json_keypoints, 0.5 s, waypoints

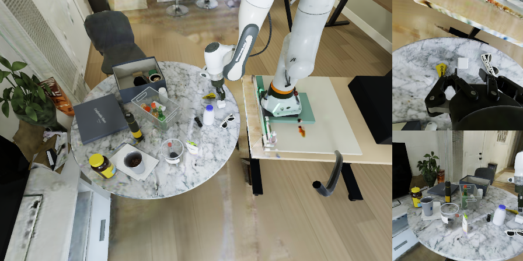R 301 -51 107, -22 -6 -97, -35 94 2, 68. Camera 397 767 967, 3 -54 -84, -100 -6 0
{"arm": {"points": [327.5, -44.0, 223.8, 316.6, -92.3, 106.1, 286.3, -10.0, 107.7]}}

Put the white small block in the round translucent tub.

{"arm": {"points": [322.9, -50.2, 198.3, 308.6, -100.2, 81.6, 281.8, -16.6, 82.2]}}
